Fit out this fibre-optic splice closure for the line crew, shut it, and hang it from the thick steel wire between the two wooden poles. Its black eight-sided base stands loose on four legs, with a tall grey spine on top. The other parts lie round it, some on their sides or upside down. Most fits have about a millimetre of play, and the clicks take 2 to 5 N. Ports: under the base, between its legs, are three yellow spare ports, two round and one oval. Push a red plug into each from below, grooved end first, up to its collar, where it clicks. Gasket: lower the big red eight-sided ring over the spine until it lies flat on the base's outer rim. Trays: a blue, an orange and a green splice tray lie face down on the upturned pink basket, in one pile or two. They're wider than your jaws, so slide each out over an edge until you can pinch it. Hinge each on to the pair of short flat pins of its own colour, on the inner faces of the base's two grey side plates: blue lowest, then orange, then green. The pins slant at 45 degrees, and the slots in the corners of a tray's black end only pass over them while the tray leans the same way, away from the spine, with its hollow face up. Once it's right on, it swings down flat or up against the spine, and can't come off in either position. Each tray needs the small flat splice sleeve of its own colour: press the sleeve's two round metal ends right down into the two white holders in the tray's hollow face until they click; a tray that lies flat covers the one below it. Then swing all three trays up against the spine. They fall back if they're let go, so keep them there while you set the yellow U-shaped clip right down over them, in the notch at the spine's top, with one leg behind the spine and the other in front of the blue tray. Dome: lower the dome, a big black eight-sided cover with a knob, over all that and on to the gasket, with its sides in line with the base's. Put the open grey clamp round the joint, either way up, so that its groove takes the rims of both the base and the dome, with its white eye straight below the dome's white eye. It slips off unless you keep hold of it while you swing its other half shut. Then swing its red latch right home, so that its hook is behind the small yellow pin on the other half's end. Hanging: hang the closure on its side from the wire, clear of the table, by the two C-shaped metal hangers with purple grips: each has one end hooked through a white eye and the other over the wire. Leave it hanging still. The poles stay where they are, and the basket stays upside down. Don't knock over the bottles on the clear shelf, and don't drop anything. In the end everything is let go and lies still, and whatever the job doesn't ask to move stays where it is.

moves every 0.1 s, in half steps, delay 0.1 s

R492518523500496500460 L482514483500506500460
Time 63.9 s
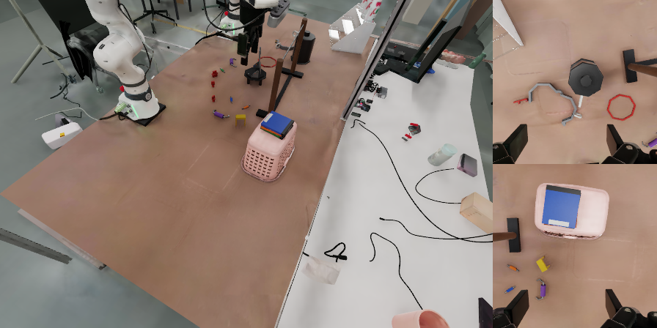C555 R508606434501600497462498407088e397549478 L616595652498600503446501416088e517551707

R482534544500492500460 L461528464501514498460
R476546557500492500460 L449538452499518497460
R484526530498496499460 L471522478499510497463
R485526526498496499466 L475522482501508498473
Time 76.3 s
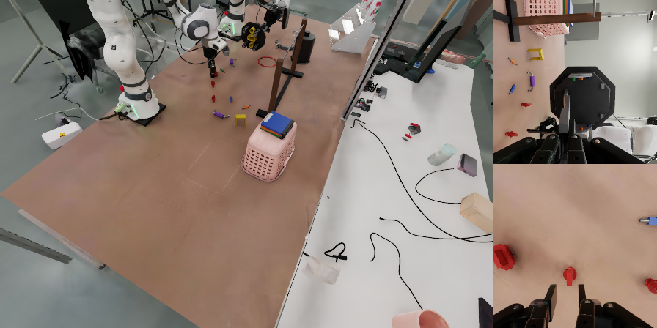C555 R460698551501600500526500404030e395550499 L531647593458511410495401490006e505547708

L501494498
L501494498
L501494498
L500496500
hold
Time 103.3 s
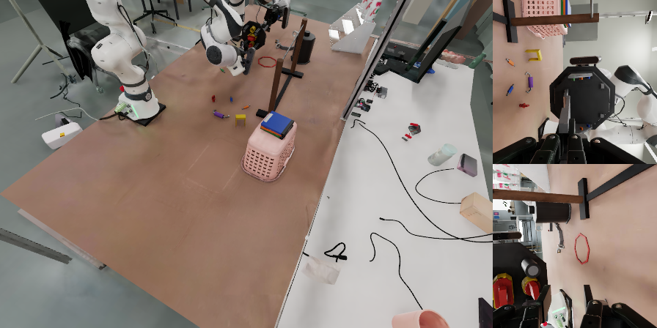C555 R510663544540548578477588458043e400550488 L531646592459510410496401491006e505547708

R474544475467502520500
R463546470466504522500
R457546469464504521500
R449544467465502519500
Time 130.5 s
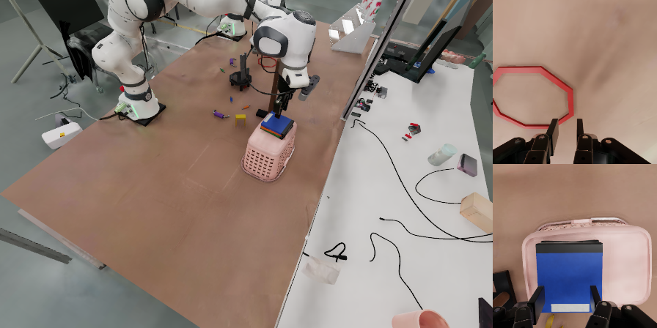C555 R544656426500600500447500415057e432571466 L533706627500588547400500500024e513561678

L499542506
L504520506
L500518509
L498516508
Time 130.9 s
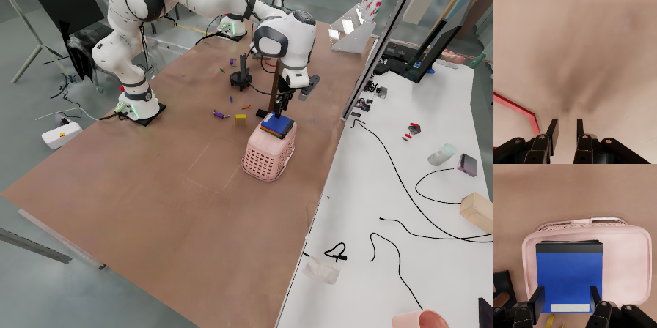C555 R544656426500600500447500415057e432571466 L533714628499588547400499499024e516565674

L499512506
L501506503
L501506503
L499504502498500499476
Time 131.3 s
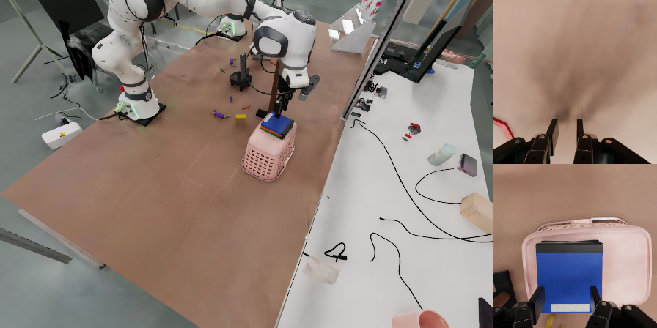C555 R544656426500600500447500415057e432571466 L533716629499588547400499499024e516566673

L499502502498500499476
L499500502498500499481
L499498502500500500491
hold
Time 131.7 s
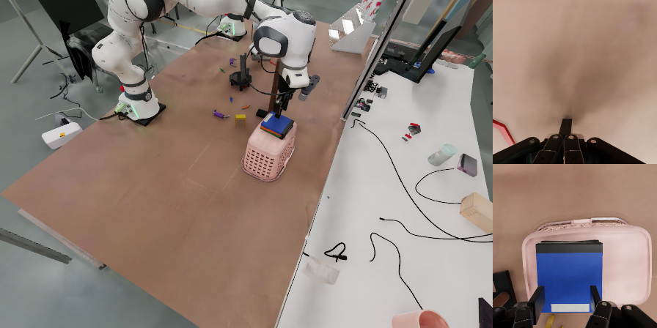C555 R544656426500600500447500415057e432571466 L533716629499588547400500499000e516565673

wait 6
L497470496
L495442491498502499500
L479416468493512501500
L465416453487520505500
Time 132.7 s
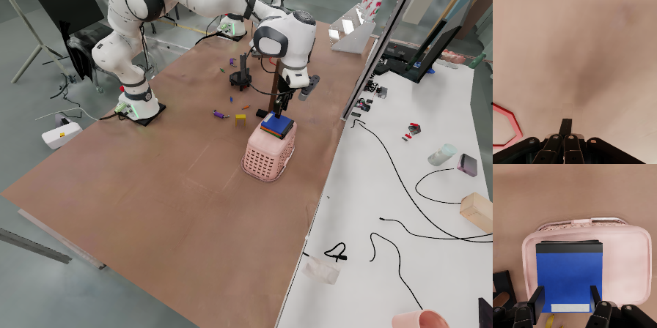C555 R544656426500600500447500415057e432571466 L533708627501589545400500502000e514562677

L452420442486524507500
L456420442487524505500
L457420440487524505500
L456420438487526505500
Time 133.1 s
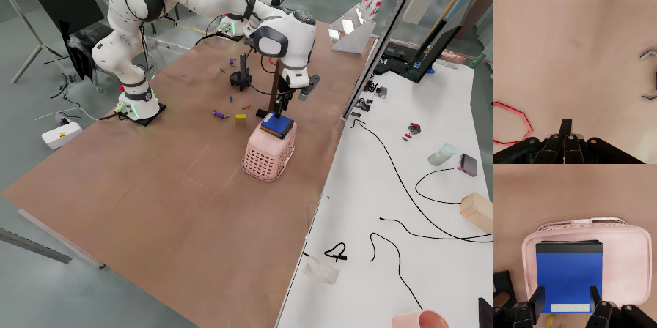C555 R544656426500600500447500415057e432571466 L524691615505593535402498519000e506555685

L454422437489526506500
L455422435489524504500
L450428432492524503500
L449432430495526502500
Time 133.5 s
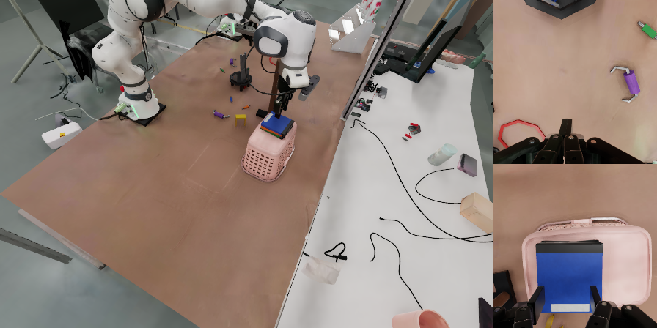C555 R544656426500600500447500415057e432571466 L515674602509596525407499538000e501552689

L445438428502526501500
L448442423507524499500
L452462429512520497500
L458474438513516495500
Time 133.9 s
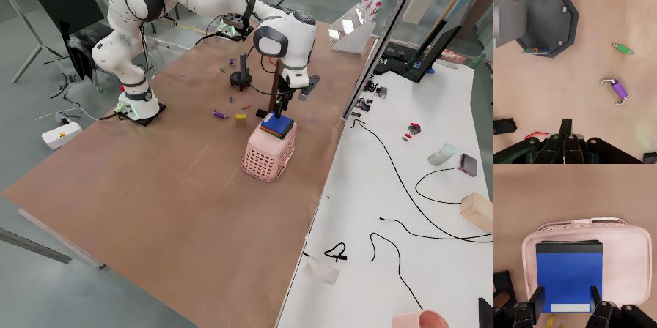C555 R544656426500600500447500415057e432571466 L504662587514596524416498554000e500555683

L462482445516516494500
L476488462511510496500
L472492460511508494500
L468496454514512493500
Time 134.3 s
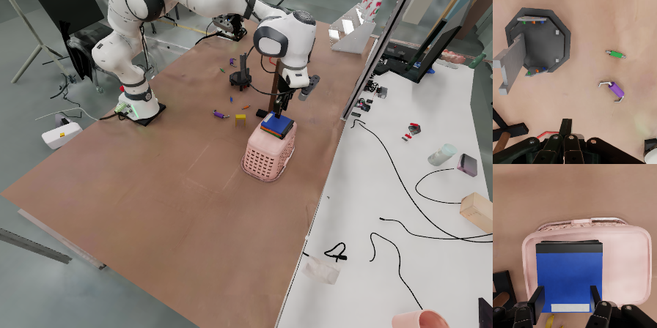C555 R544656426500600500447500415057e432571466 L497658578520593531421496562000e499565669

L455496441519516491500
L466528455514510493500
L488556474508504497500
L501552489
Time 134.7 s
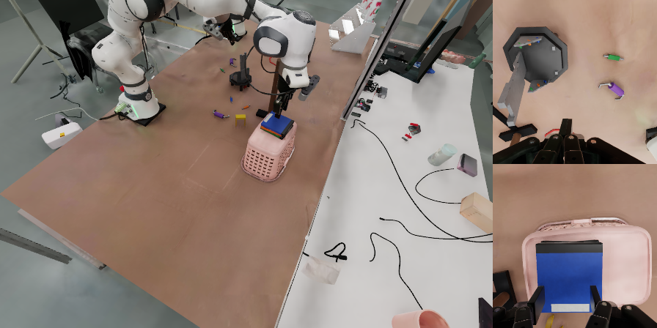C555 R544656426500600500447500415057e432571466 L490661570527588539426494567000e494577656

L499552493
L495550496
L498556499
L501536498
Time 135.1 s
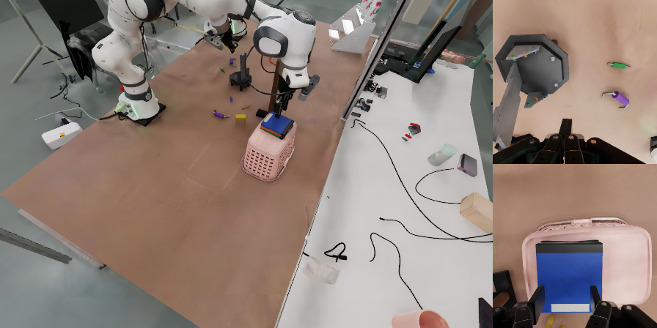C555 R544656426500600500447500415057e432571466 L490672569527588539426493567000e495581654

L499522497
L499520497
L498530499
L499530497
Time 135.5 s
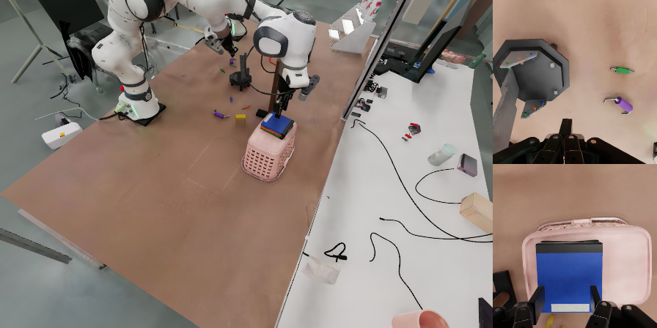C555 R544656426500600500447500415057e432571466 L490677569527588539426493567000e495582653

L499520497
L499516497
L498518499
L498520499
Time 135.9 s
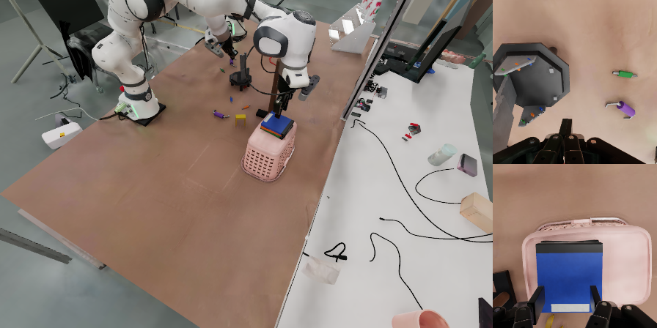C555 R544656426500600500447500415057e432571466 L490681569527588539426493567000e495584652

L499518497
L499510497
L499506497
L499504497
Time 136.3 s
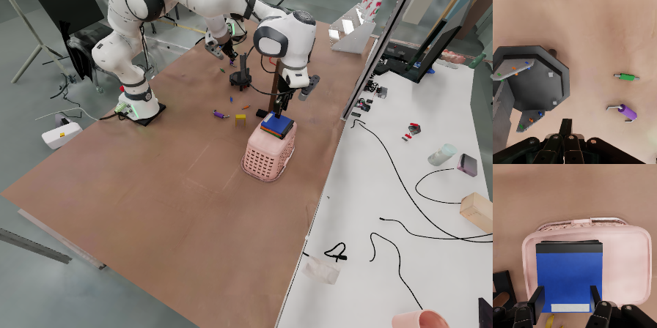C555 R544656426500600500447500415057e432571466 L490683569527588539426493567000e495584652

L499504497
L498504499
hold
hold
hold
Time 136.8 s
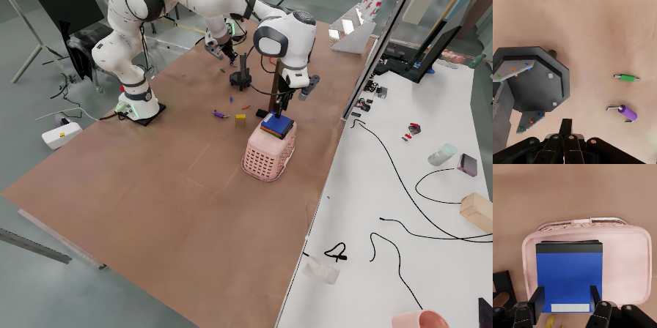C555 R544656426500600500447500415057e432571466 L490683569527588539427493567000e495584652

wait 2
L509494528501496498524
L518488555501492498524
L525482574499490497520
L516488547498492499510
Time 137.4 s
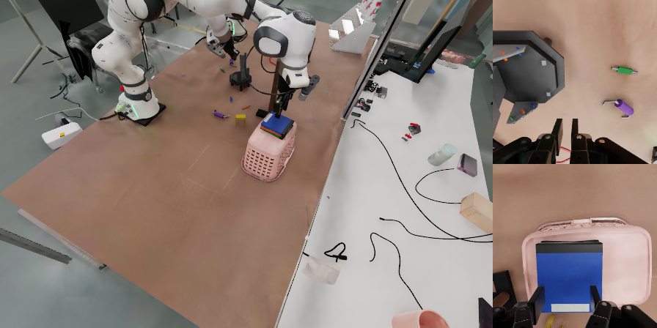C555 R544656426500600500447500415057e432571466 L492682575527587541424494565019e496580655

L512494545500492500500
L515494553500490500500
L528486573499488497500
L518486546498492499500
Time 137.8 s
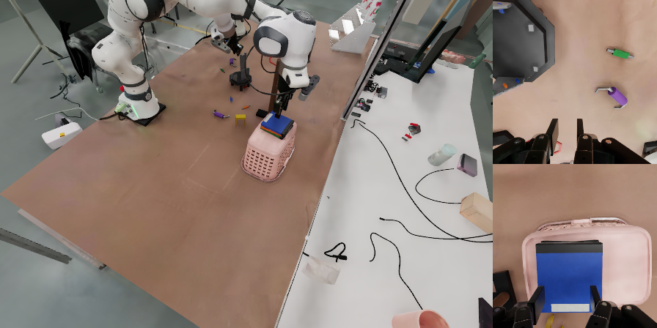C555 R544656426500600500447500415057e432571466 L496680586525587542419495559024e499571662

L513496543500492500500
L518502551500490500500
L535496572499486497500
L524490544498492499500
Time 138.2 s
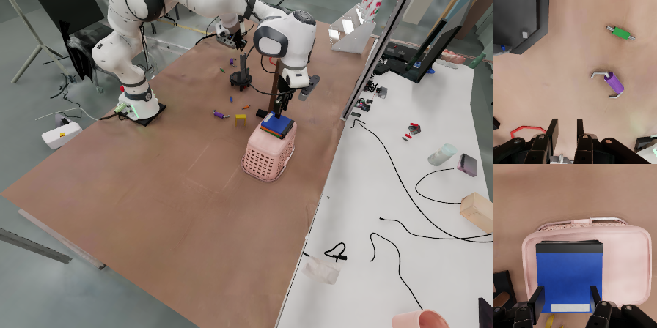C555 R544656426500600500447500415057e432571466 L501679596523587544415496553024e500564670

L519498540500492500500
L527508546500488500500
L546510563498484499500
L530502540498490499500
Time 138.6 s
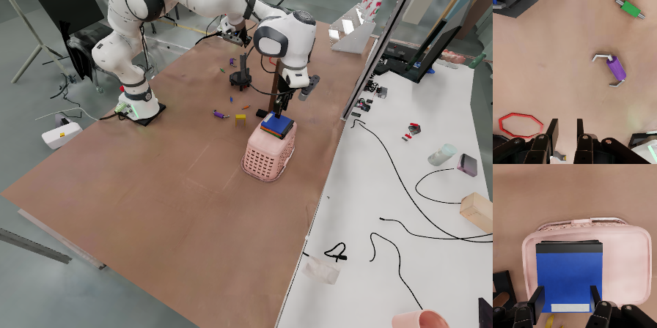C555 R544656426500600500447500415057e432571466 L507679606520587546411497546024e501559677

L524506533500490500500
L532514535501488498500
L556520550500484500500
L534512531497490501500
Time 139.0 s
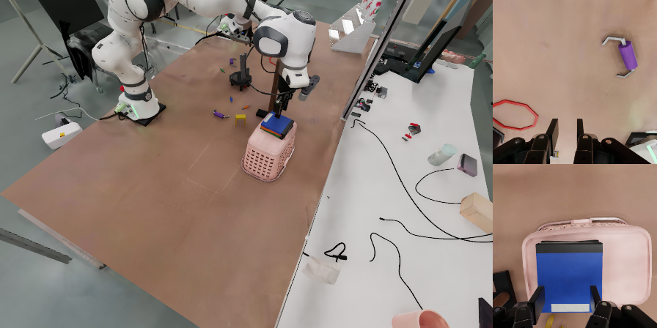C555 R544656426500600500447500415057e432571466 L515681614517586547407498537024e502556681

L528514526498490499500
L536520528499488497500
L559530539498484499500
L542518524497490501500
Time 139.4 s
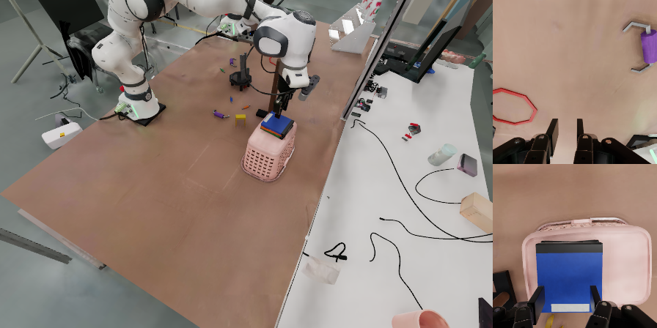C555 R544656426500600500447500415057e432571466 L523685621513587548404499528024e504555684

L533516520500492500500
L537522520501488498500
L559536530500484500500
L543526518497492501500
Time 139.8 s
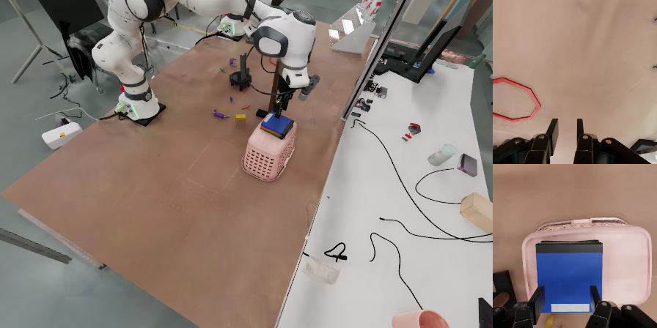C555 R544656426500600500447500415057e432571466 L532690625509587548402499519024e508556685

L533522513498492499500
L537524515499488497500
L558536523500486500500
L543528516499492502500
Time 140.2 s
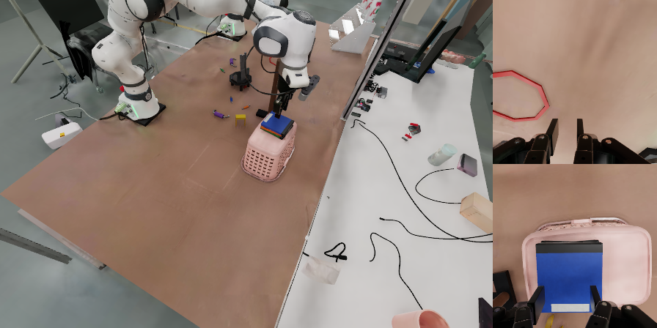C555 R544656426500600499447500415057e432571466 L541695629505588548401500511024e512557684

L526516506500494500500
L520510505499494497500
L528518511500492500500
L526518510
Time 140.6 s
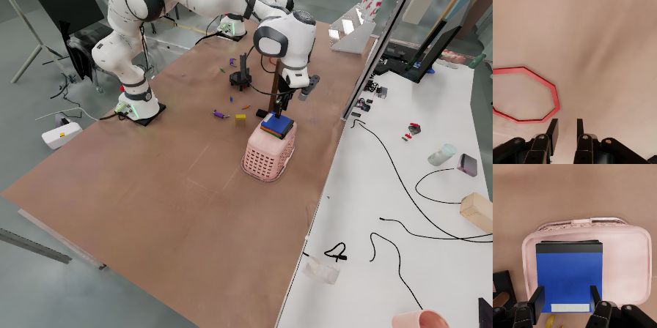C555 R544656426500600499447500415057e432571466 L548700632502588548400500505024e515559682

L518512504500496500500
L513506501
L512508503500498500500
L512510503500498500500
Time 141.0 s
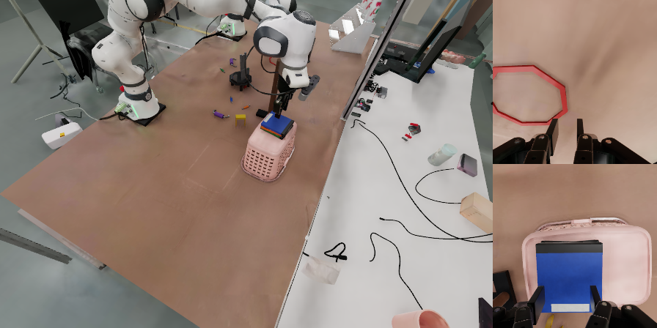C555 R544656426500600500447500415057e432571466 L551702633501588548400500502024e518560682

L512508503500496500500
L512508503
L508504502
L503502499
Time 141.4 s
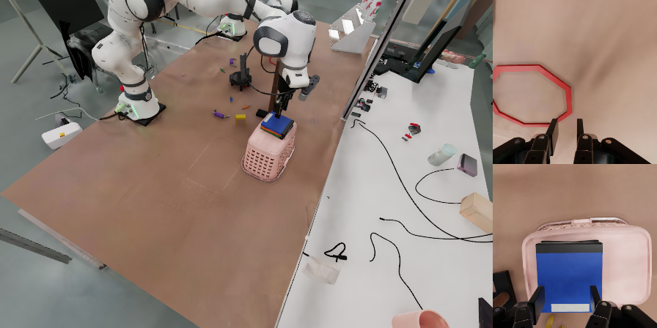C555 R544656426500600499447500415057e432571466 L554704634499588547400500500024e519561681

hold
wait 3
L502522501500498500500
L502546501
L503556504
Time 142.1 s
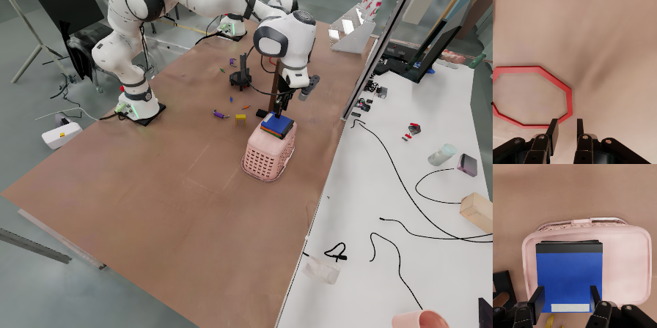C555 R544656426500600499447500415057e432571466 L554706634499588548400500499024e520562680

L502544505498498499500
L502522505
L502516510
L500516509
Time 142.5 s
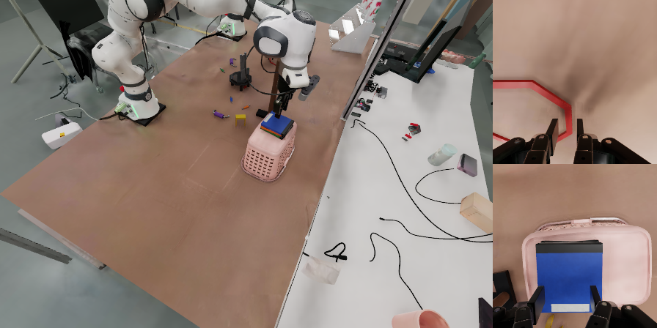C555 R544656426500600499447500415057e432571466 L554714635499588547400500498024e523566677

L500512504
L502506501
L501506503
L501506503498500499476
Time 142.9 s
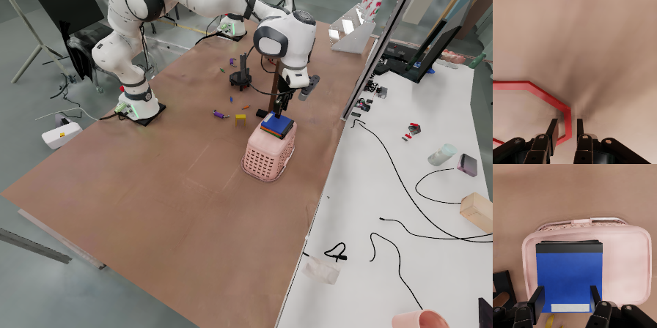C555 R544656426500600499447500415057e432571466 L554716636499588547400500498024e523566677

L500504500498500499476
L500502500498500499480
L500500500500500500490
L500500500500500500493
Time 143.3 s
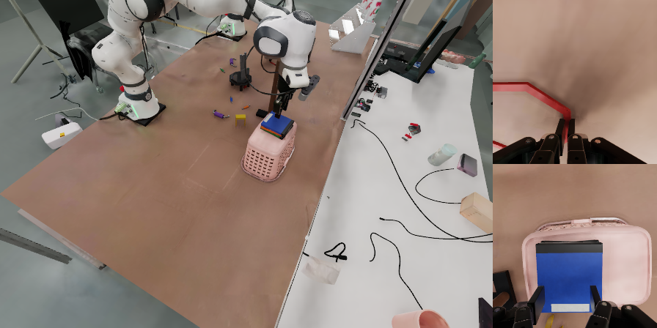C555 R544656426500600499447500415057e432571466 L554716636499588547400500499007e523566677

L500500500500500500493
L500500500500500500493
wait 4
L497470496
L493440492498502499493
L468416470495512502493
L445420452489520504493
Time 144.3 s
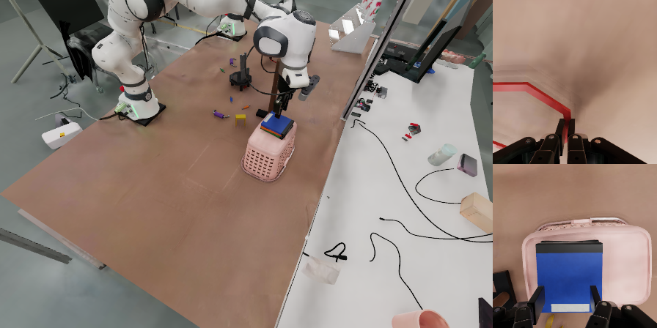C555 R544656426500600499447500415057e432571466 L553709634500589545400500501007e520563680

L431430439489522506493
L435432441487520505493
L441428442487520505493
L439428443489522506493
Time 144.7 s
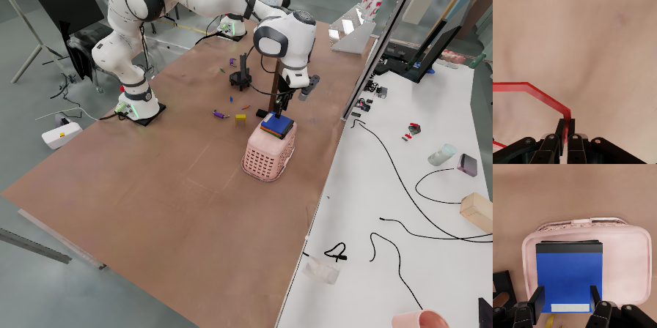C555 R544656426500600499447500415057e432571466 L542695623504593538401498515007e512556686

L435430441489522504493
L435430436489522504493
L435432436491522505493
L435434436494522504493
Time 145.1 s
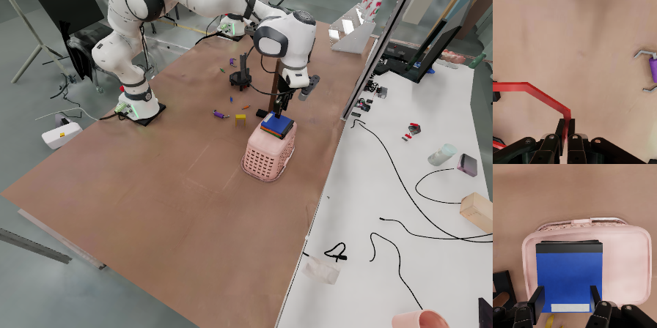C555 R544656426500600499447500415057e432571466 L527678608508596527406499533007e504552691

L436438433496522503493
L433440431499522502493
L442456440504518500493
L454468448505514498493
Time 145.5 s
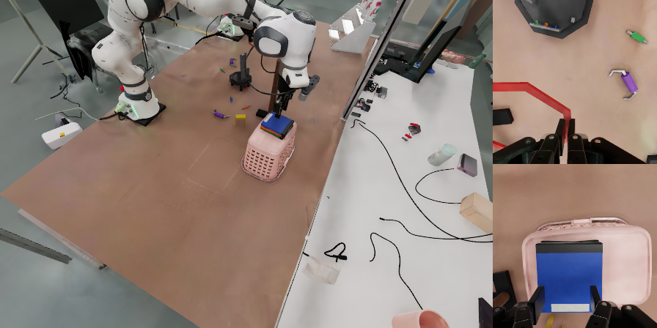C555 R544656426500600499447500415057e432571466 L513666595511597523412499548007e501552689

L458476452505512498493
L473480468504508500493
L471482467508510497493
L465486457511512494493
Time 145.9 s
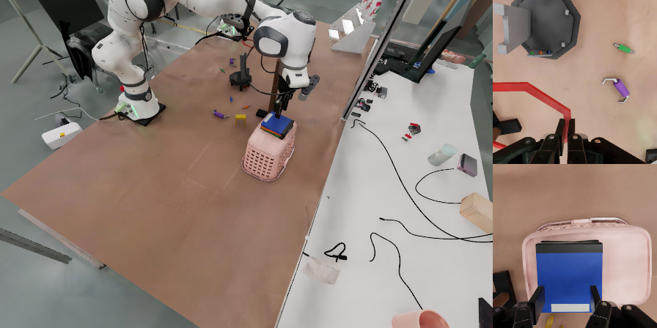C555 R544656426500600499447500415057e432571466 L506661586514596525417498555007e501556681

L449484443516514494493
L465488462511508494493
L473490463511508496493
L468492459513512495493
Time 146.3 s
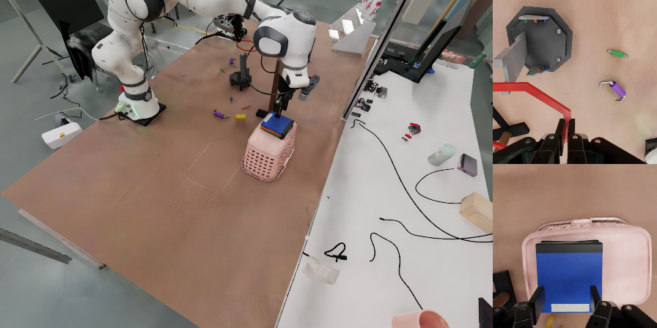C555 R544656426500600499447500415057e432571466 L498658578520593531421496562007e499565669

L447492444519514491493
L465498462512508493493
L488524479505502498493
L501548489504502502493
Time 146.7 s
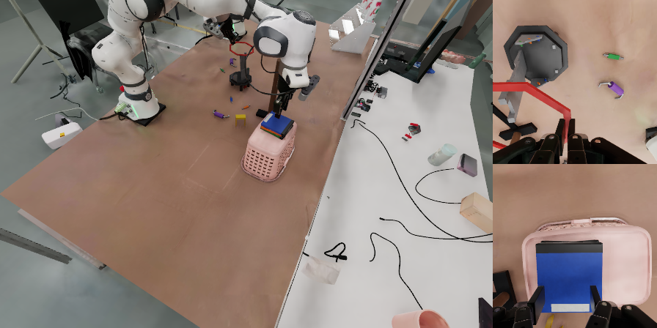C555 R544656426500600499447500415057e432571466 L490659570527588538426494567007e495577657

L493556490
L488562492
L497546496
L504546500
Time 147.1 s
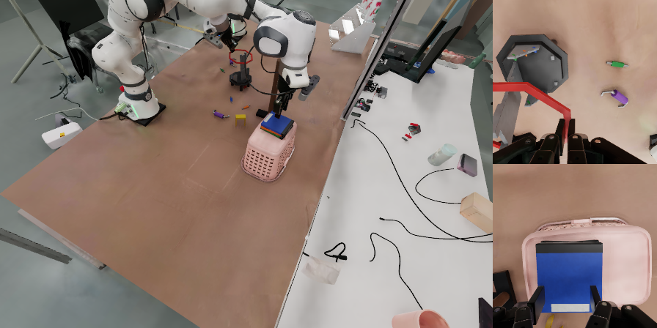C555 R544656426500600499447500415057e432571466 L489669569527588539427493568007e495581654

L503534499
L499526497
L498520499
L498528499
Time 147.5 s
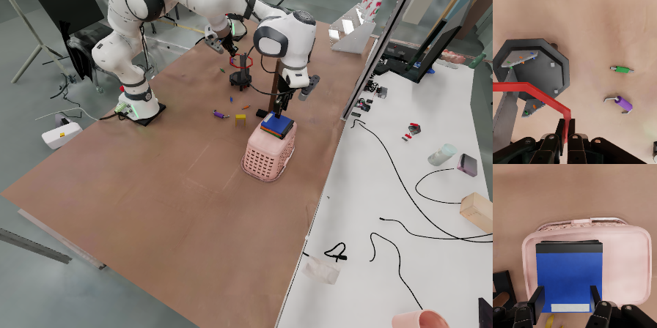C555 R544656426500600499447500415057e432571466 L490676569527588539427493568007e495582653

L500528500
L501518498
L498514499
L498516499
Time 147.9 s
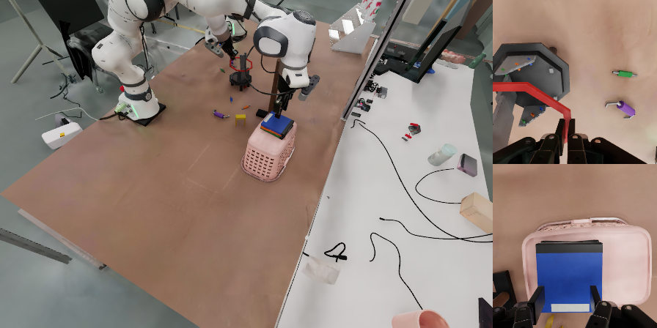C555 R544656426500600499447500415057e432571466 L490680569527588539427493568007e496584652

L498518499
L501516498
L501508498
hold
